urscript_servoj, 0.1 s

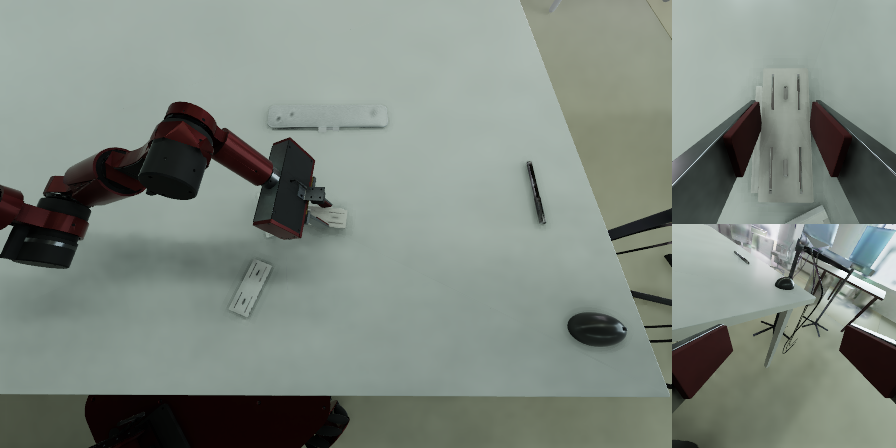R joints 72 -68 -83 -117 15 32 -9, 394 -422 89, 93 0 -37, 11 -95 29, 91. L joints -102 -100 132 -103 -3 85 3, 520 96 42, 37 -40 -84, -73 -68 0, 40. Camera 396 -94 559, 24 28 -93, 77 -64 0
servoj([1.2614, -1.1884, -1.4568, -2.0403, 0.2622, 0.5517, -0.1646]) # right
rq_move(1) # right
servoj([-1.7839, -1.7460, 2.3035, -1.7910, -0.0500, 1.4891, 0.0579]) # left
rq_move(145) # left

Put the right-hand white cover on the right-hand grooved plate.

servoj([-1.7853, -1.7383, 2.2941, -1.7845, -0.0586, 1.4770, 0.0655]) # left
rq_move(151) # left
